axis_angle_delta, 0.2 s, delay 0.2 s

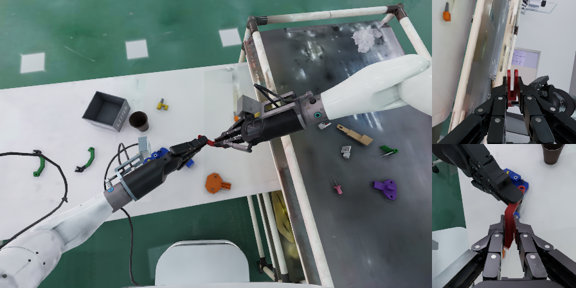R 339 -42 222, -7 76 -64, 97 -9 -21, 11. L 347 3 209, 59 -79 -13, 21 -1 98, 12. Camera 138 0 809, 32 -6 -95, -2 -100 5

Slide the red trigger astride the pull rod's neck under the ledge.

right position: -0.1 -0.1 0.0; rotation: -0.23 0.78 -0.58 0.2; gripper: 0.0
left position: -0.1 0.0 0.0; gripper: 2.5
